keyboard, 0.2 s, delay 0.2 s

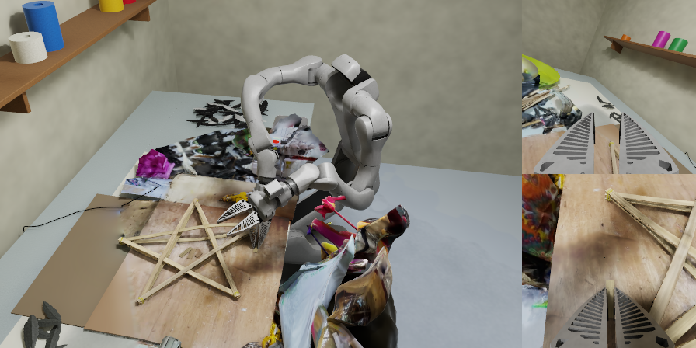R -16 1230 1317, -12 88 -45, -96 0 26, 10. L -109 956 1106, -80 17 -57, -58 -41 70, 43. Camera 1247, 0 56 83, 100 0 0

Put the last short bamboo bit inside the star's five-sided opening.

R> d1 r26 x7
